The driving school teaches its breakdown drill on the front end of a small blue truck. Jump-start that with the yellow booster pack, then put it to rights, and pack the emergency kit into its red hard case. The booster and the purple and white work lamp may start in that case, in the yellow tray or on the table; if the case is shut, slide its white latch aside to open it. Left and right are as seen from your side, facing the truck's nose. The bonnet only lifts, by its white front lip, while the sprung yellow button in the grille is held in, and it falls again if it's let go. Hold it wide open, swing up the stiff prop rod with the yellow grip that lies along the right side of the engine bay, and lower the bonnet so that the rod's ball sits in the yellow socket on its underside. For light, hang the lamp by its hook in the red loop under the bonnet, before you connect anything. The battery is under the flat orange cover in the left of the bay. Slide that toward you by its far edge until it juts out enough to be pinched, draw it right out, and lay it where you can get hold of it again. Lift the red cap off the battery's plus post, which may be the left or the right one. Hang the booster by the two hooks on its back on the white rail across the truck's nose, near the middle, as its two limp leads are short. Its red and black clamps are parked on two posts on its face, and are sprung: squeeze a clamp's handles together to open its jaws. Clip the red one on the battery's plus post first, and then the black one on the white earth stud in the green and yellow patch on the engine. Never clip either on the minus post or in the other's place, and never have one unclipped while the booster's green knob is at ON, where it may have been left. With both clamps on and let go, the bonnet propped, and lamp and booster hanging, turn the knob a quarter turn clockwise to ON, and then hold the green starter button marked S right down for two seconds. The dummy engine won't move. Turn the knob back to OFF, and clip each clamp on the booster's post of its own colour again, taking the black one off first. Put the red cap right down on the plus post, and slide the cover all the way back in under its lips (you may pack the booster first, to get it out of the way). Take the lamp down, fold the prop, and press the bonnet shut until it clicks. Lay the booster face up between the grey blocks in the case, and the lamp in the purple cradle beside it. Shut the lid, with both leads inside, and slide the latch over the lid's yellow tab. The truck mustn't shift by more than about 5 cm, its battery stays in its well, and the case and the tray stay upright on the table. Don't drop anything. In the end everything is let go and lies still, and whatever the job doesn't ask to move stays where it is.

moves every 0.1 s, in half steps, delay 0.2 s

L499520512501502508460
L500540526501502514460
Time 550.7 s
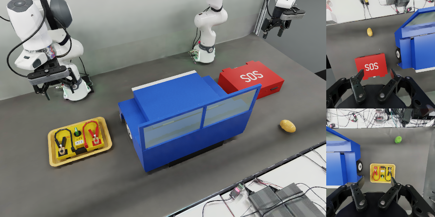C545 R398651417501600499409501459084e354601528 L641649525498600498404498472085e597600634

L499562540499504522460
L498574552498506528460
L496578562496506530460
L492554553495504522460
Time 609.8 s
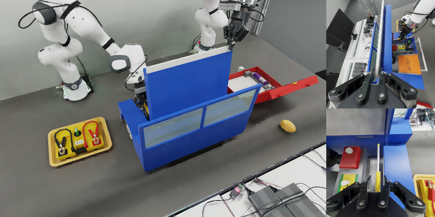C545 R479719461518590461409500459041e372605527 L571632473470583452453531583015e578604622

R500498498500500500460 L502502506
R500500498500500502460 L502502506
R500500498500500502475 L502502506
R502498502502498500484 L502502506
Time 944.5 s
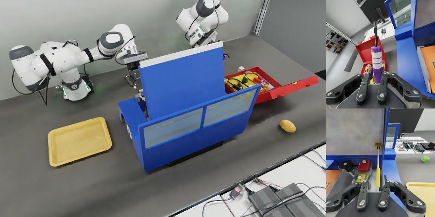C545 R472693473531566431409499459042e342655472 L587688535571563467431552450030e575597662

L576504529514492505490
L586508532517492507490
L572504525514494505490
L572508525513496507490
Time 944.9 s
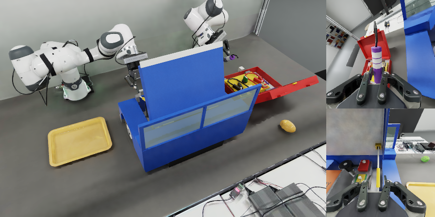C545 R472693473531566431409499459042e342655472 L597689540570567477432553449030e576597663

L572512527513496509490
L580518531515496511490
L568514526513498507490
L570516527513498509490
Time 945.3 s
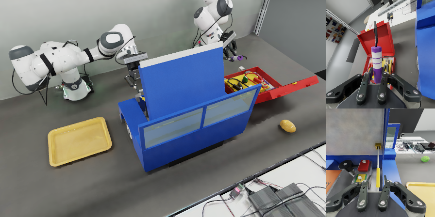C545 R472693473531566431409499459042e342655472 L609692544567573484432551448030e578597664

L570522529515498511490
L579526535515498513490
L564520528513500509490
L564524530513500511490
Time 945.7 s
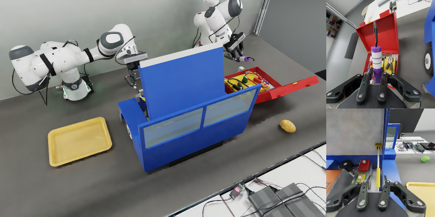C545 R472693473531566431409499459042e342655472 L619695548562578491430549448030e579597665

L564528532513502513490
L573536537515502515490
L562530530513502511490
L562534532513502513490
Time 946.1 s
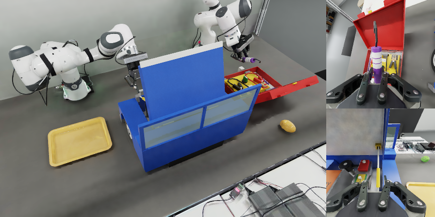C545 R472693473531566431409499459042e342655472 L629699553555583496428546448030e581597665

L562540532515502515490
L569548535517504517490
L558542526515504513490
L560550526515504515490
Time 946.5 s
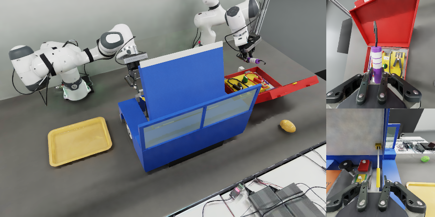C545 R472693473531566431409499459042e342655472 L638704558548588501425541449030e583597665

L562558526517504517490
L568566531517504519490
L560558524517504515490
L560560526517504515490
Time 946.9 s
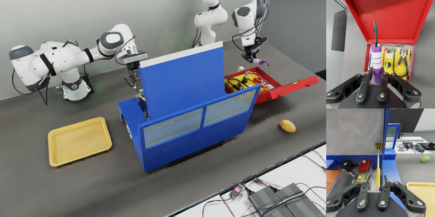C545 R472693473531566431409499459042e342655472 L646709564540592504421536450030e586597664

L560562528517506517490
L566566532517506519490
L560556524515506515490
L564558526517506515490
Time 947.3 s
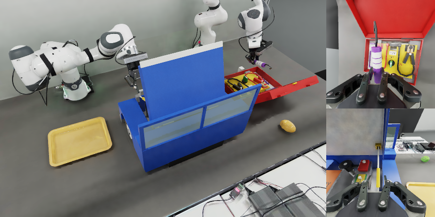C545 R472693473531566431409499459042e342655472 L653716570531595508418531451030e589596660

L566560526517506517490
L572566529519508519490
L579572535519508521490
L579578539519508521490
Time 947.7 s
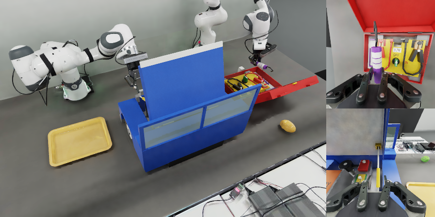C545 R472693473531566431409499459042e342655472 L660723576522597511415524453030e593596655

L577580539517508521490
L573580539517510519490
L571580539517510519490
L567576538517510519490
